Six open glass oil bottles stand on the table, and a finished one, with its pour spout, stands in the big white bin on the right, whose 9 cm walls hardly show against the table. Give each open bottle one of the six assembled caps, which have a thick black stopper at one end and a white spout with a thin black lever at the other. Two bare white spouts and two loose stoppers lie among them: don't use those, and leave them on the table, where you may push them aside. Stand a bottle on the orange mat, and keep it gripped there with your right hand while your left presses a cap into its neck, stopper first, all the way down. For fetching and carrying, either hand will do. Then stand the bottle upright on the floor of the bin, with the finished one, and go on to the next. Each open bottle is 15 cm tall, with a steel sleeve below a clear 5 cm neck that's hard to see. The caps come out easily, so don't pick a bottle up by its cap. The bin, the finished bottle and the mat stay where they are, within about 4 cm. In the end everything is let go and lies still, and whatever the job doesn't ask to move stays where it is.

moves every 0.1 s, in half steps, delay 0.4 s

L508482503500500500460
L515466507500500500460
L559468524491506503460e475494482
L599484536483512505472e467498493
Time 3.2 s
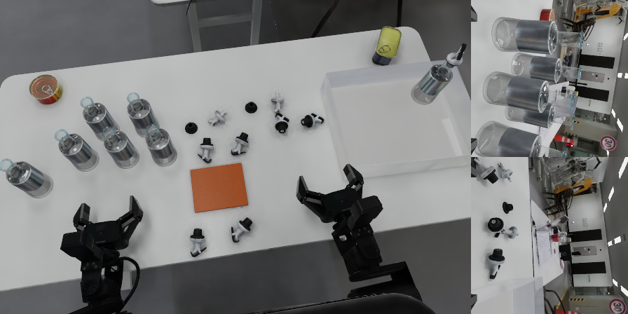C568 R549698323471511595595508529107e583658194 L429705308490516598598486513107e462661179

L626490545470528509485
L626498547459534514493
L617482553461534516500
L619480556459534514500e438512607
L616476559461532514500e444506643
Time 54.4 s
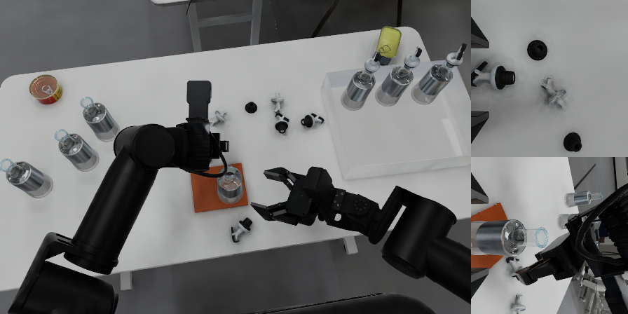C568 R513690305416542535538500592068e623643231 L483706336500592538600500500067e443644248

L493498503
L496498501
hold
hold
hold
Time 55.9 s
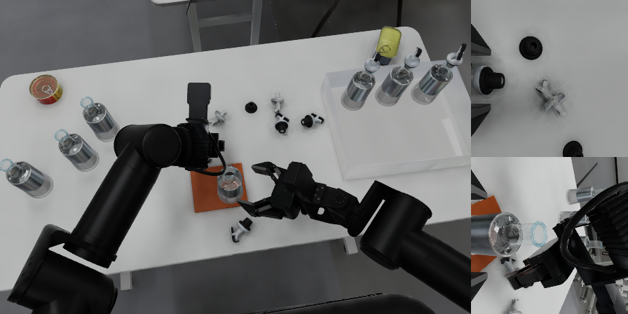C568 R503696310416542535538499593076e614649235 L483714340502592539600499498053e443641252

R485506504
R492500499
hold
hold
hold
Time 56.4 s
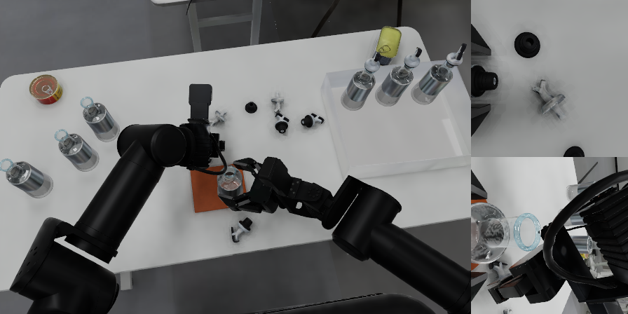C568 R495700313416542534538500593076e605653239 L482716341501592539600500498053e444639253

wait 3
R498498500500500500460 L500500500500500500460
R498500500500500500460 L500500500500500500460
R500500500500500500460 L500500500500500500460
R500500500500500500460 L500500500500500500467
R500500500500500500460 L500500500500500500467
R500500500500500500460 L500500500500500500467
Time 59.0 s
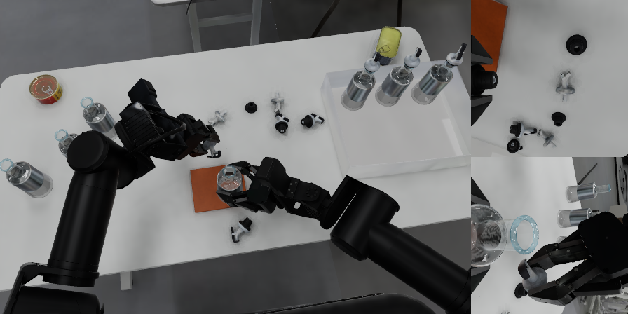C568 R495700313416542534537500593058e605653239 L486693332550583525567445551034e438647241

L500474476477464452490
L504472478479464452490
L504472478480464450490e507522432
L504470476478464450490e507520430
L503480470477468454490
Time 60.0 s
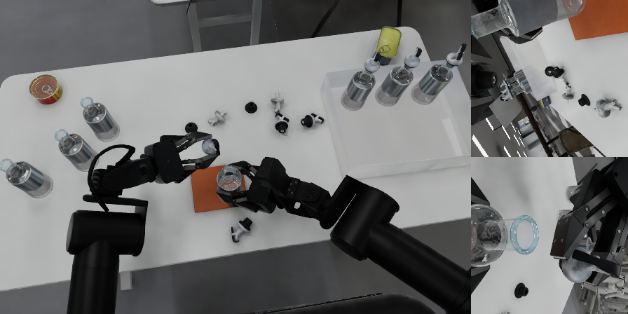C568 R495700313416542534537500593058e605653239 L489675323581529551461461584034e447662208

L538484439484476463490
L533502461491486480490
L529524484495498495490
L514518498e484500499
L506506499e482500499
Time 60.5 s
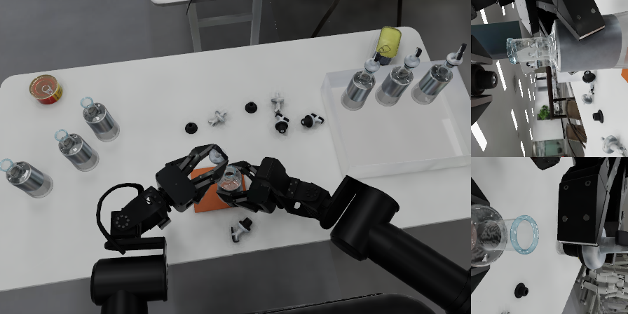C568 R495700313416542534537500593058e605653239 L495669314570507571429497571034e460664191

hold
hold
hold
hold
hold
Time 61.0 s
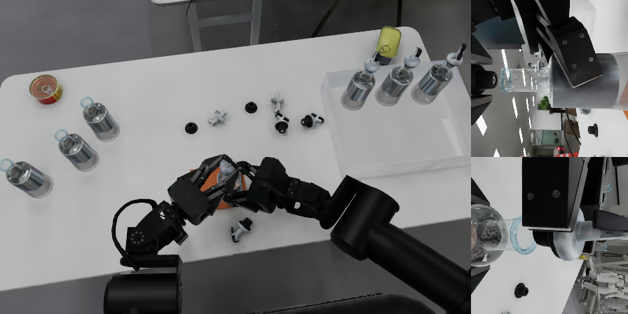C568 R495700313416542534537500593058e605653239 L498673312570507571428500570034e462663186

hold
L500506500
L500512500
L500512498
L500512500
L500514500e484500499
L500514500e482500499
L500514498
L500514498
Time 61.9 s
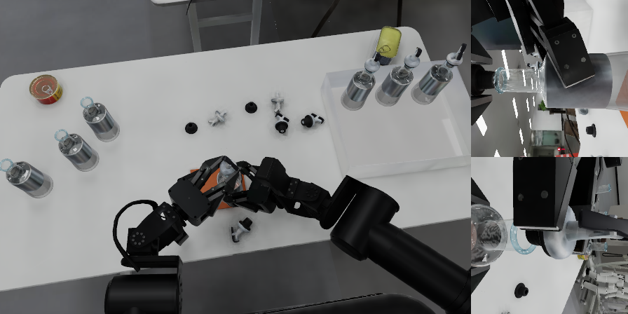C568 R495700313416542534537500593058e605653239 L498674312570507571429500570034e461663186

L500514500
L500516500
L500516500
L500514498
L500518498
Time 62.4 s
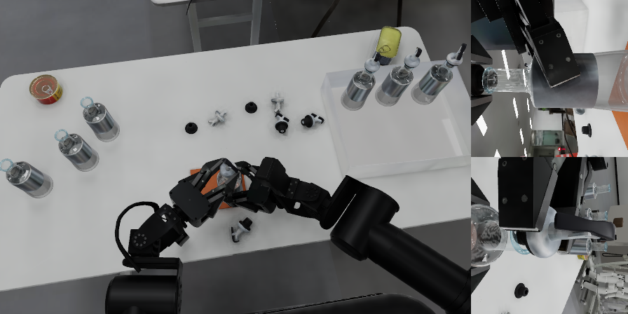C568 R494700313416542534537500593058e605653239 L498677312570507571428500570034e459663186

L500524498
L500526498
L500500500500500500490
hold
hold
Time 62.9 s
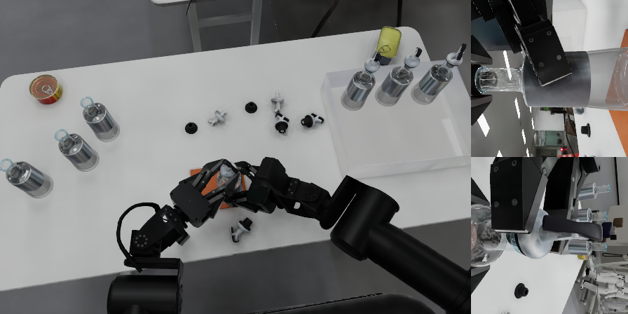C568 R494700313416542534537500593058e605653239 L498678312570505571429499570034e459663187

hold
hold
L500504500500500500540
L500504500500500500540
L500502500500500500538
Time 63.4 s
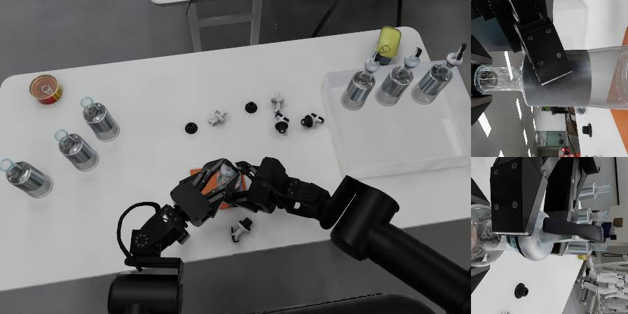C568 R494700313416542534537500593058e605653239 L498678313570505571429498570034e459663187

L500498500500500500519
L500498500500500500505
hold
hold
hold
R511480508 L484496485
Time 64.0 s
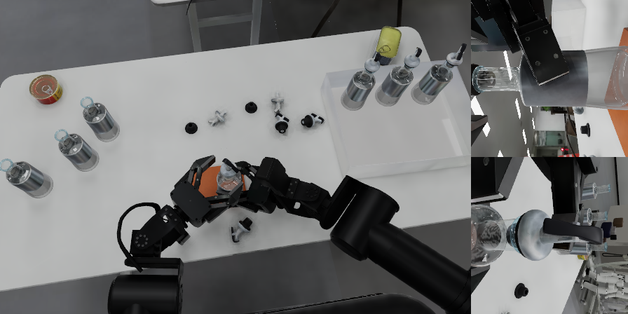C568 R494700313416542534537500593058e606653239 L498679312570505571429499570075e459663187

R522460516 L466492472
R559448538502504502490 L430502472506502515500
R589450551502510502490 L402508480510506528500
R616462557502524500490 L402512492515510547500
R619466554502532500490 L418512503519512558500
R622466546500538500490 L436508508521514560500
R621460542500542500490 L440508506519512560500e443488515
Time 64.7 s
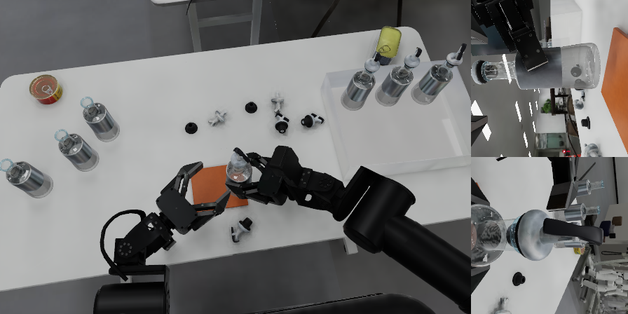C568 R506693319417542537541500591058e612649238 L487679307571509569431490572075e454662184

R620452536502542500490 L442508507521514560500e447486512
R620448534502542500490e535476449 L444504507521514558500
R621452538500544500490e524482453 L442506509521514558500
R621456540500544500490 L442504509521514558500
R619474554502542500490 L442506509521514560500
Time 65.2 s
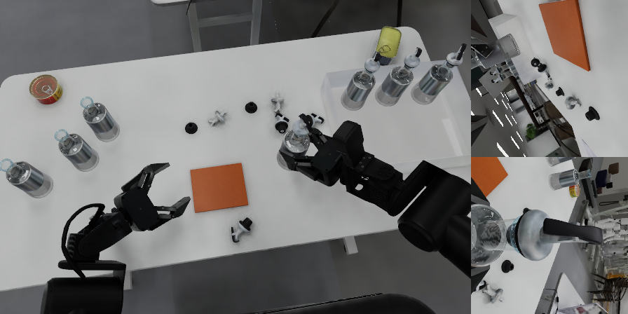C568 R536683332435542563570500572058e624642231 L470682308567535565458446573075e437658186

R617492566502542500490 L444504507521514560500
R609516575500544500490 L444502507521514558500
R602526581502544500490 L444502507519514558500
R591542586502534502490 L444504505519514558500
R585554585502526502490 L446504505521514558500
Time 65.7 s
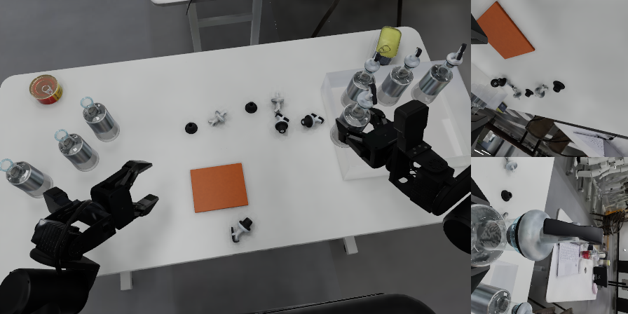C568 R567676344464542583592500540058e628640225 L455685309550556566504423563075e424653187

R568572570500514500490 L447508503519514558500
R546584552 L451508502517516557500
R522578528 L451508502517516559500
R504562511 L451508502519514558500
R495530503 L451510502519514558500
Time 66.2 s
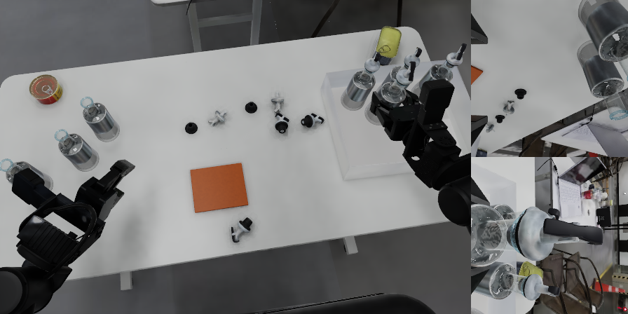C568 R589686362487542590599500514058e620646230 L441687311527564572548426547075e416647187

R496508501 L453512501517516557500
R496502499 L451512502517516557500
R496502499 L447514502517514557500
R496502499 L434522506514512551500
R496502499 L425526512513512545500
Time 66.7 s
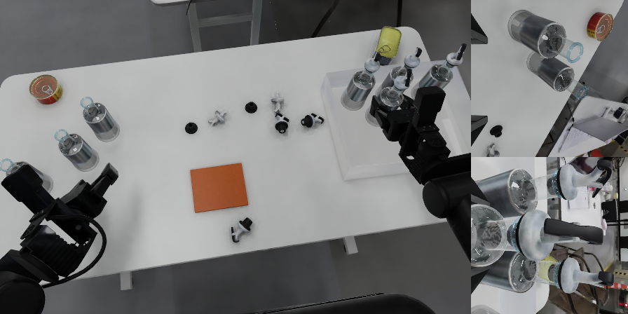C568 R594700368488542590599500513058e614649236 L425688313500557582589462526075e410641185

L441524527508506528500e507514521
L468524537500502510500e515524533
L489510529
L496500513
hold
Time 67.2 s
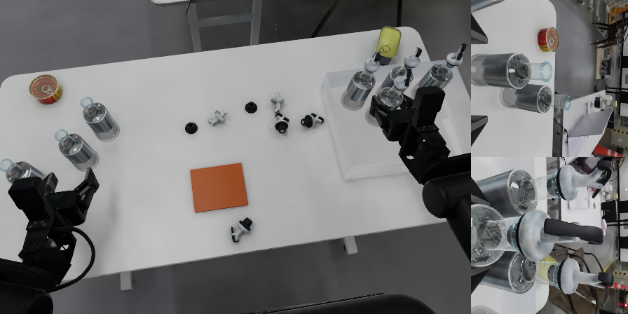C568 R594700368488542590599500513058e614649236 L409693316488543590599500514075e407639185

hold
hold
hold
R500502500500500500514 L498502510
R500502500500500500511 L499504518
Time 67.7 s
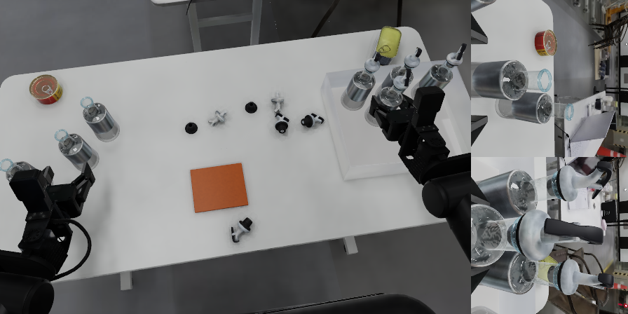C568 R594700368488542590599500513058e614649236 L408694319488543590599500514075e409642189

R502482486500500500509 L496512538
R506460475 L494518552
R499444453502496498500 L492518560
R487440433502492500500 L494518560
R450460423500478500500 L495514546
R418484420500466498500 L497508532
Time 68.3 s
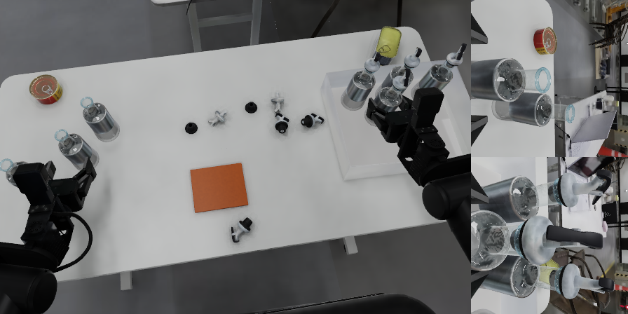C568 R593699366487542590599500514068e615648234 L407697324488543589599501513075e410644193

R394496426500458498500 L497502518
R387500433500456498500 L501498508
R384496443500454500500
R383496445500454500500
R385492449502456498500
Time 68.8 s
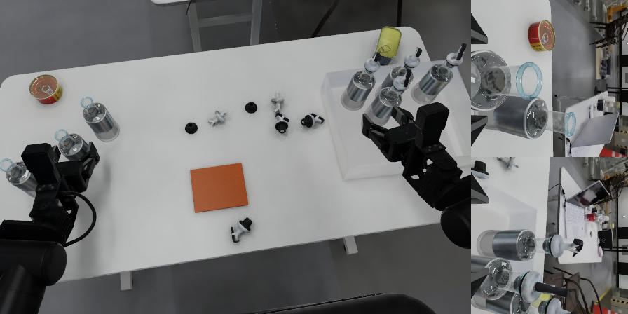C568 R580689349471541586595500532068e625643223 L406701335488543589599501513075e414648203

R383490447502456500500
R383490445500454500500
R386492443500454500500
R388490439502458500500e477516527
R389490435502460500500
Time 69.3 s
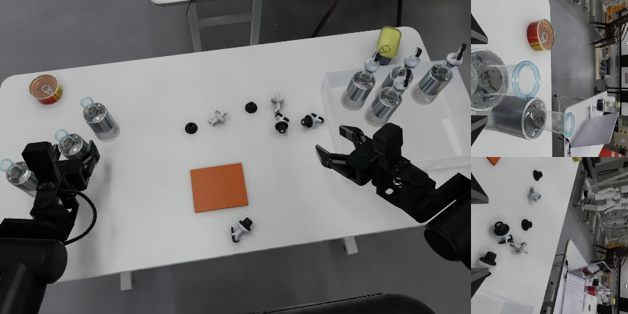C568 R546689332436542564571501571068e626641226 L406701335488543589599501513075e415648204

R393492438502470500500
R400494445502482500500
R420502469502492502500
R442508497
R474508508
